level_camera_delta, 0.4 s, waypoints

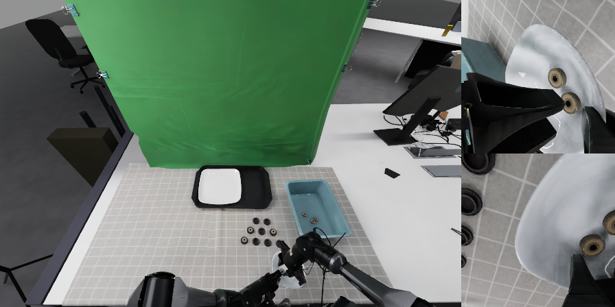R 190 827 187, -20 98 -9, 35 -1 -94, 29. L 157 840 155, 64 66 40, -55 75 -37, 3. Camera 923, -1 72 69, 100 2 0

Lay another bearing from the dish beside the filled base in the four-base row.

R499517495500500500499 L501499500500500500497
